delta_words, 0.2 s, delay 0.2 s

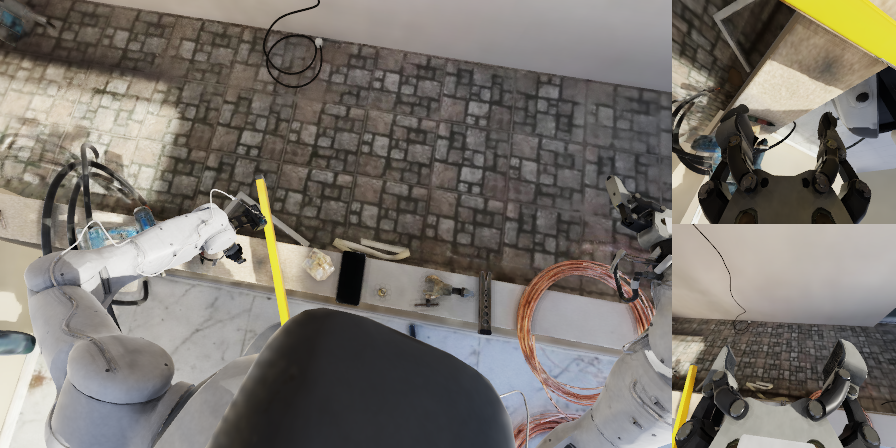R 479 566 218, 9 24 97, 100 2 -9, 120. L -300 1137 225, -5 100 1, 57 4 -82, 87. Camera 1214, 0 97 25, 100 0 0

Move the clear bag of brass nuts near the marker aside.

L right 57 up 1 near 8 tipaway 1 ccw 5 tipright 3 open 3
